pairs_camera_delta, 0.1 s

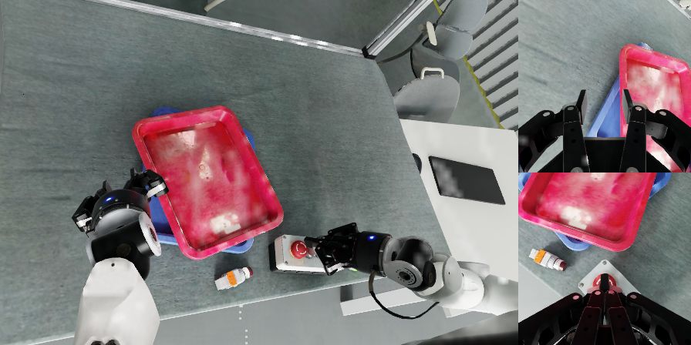R 105 143 767, -72 -1 69, 59 -53 61, 0. L -229 15 625, -33 -35 87, 89 -42 17, 45. Camera 748, 44 -42 -79

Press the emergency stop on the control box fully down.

R: position x=+6 y=-4 z=-1 rotation rx=+0.3 ry=-0.5 rz=+0.4 grip=+40 | L: position x=+0 y=+0 z=+0 grip=+40
